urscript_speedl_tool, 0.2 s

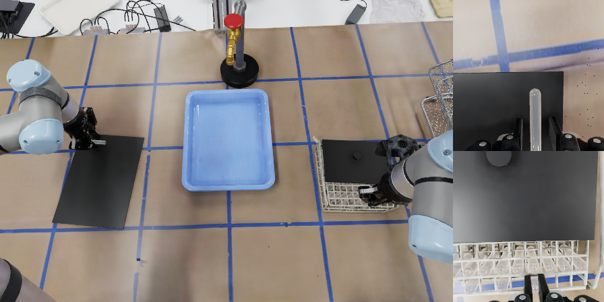R 342 722 182, 0 100 1, 100 0 -4, 10. L -431 787 393, 1 100 0, 9 0 100, 31. Camera 806, -3 91 41, 100 3 0

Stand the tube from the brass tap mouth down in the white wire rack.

speedl(in_tool([0.003, -0.001, -0.032, 0.00, 0.00, 0.00]), a=5) # right
rq_move(168) # right
speedl(in_tool([0.000, -0.003, -0.001, 0.00, 0.00, -0.05]), a=5) # left
rq_move(255) # left
